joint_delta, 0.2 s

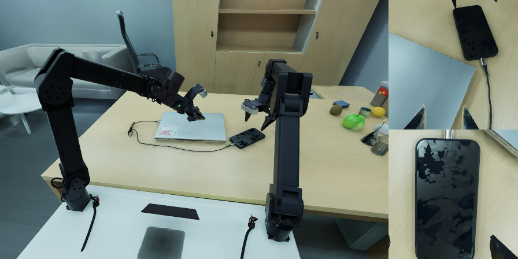R joints -2 137 132 -96 -14 -135, 420 -276 76, -21 24 -95, 75 66 0, 87. L joints -41 99 71 -12 14 14, 350 -44 139, 38 -68 -63, -87 -50 1, 32. Camera -282 -110 532, 80 12 -59, 15 -99 0

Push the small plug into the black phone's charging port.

R503498501491494500501 L500500500500500500501
